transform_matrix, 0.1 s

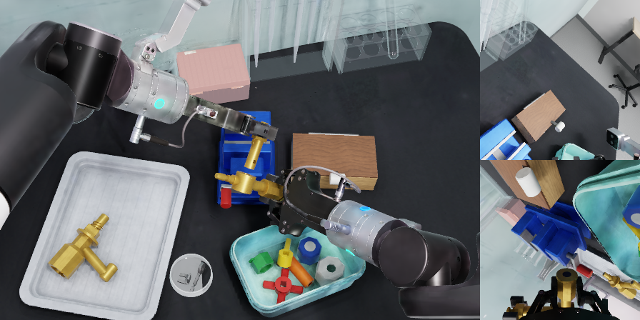R 494 -49 119, 70 46 -54, -71 43 -55, 23. L 551 -39 187, 1 -78 -63, -70 -45 55, 20. Camera 98 59 852, 52 -8 -85, -15 -99 0
right matrix: 0.022 -0.714 0.700 0.494 -0.776 0.429 0.462 -0.049 -0.631 -0.553 -0.545 0.119; gripper: 0.023
left matrix: 0.712 -0.702 0.012 0.551 -0.435 -0.454 -0.778 -0.039 0.551 0.548 -0.629 0.187; gripper: 0.020

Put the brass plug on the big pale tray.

right matrix: 0.021 -0.713 0.701 0.494 -0.777 0.430 0.460 -0.049 -0.629 -0.554 -0.545 0.119; gripper: 0.010
left matrix: 0.707 -0.707 0.018 0.553 -0.452 -0.471 -0.757 -0.029 0.543 0.528 -0.653 0.211; gripper: 0.005
